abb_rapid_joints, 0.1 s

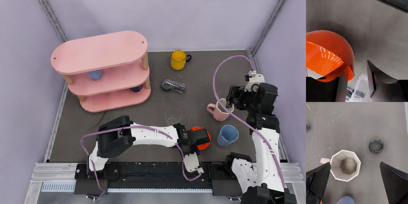R joints -13 48 42 -25 -12 -5, 281 -335 205, 86 2 -51, 1 -100 -2, 88. L joints -79 116 81 -39 -2 85, 129 -116 42, 9 -27 -96, -28 92 -28, 30. Camera -165 10 960, 49 4 -87, 1 -100 -4
T_ROB_R: MoveAbsJ [-13.0,47.8,42.0,-25.1,-12.4,-5.0], vmax, fine, tool0;
T_ROB_R: g_MoveTo 88.3;
T_ROB_L: MoveAbsJ [-79.2,116.2,80.7,-38.7,-2.3,85.1], vmax, fine, tool0;
T_ROB_L: g_MoveTo 29.7;

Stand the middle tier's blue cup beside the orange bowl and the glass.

T_ROB_R: g_MoveTo 89.0;
T_ROB_L: MoveAbsJ [-78.0,106.0,79.4,-43.4,-3.2,79.5], vmax, fine, tool0;
T_ROB_L: g_MoveTo 30.4;
